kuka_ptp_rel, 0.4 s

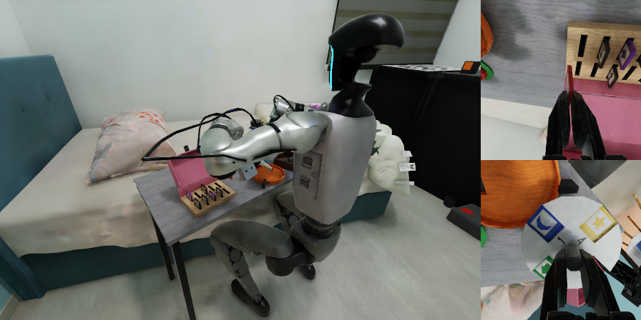R joints -76 -34 53 6 -23 -72 67, 225 40 207, -4 52 -85, -67 62 41, 15. L joints -22 75 -18 -26 39 -44 -59, 236 184 188, 35 -10 -93, -5 99 -13, 4. Camera -272 501 563, 70 -51 -49, -59 -81 0

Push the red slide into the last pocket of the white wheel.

R: GRIP(0.0)
L: PTP_REL {A1 3.91, A2 2.03, A3 6.53, A4 2.38, A5 -2.02, A6 -4.81, A7 9.72}
L: GRIP(0.0)
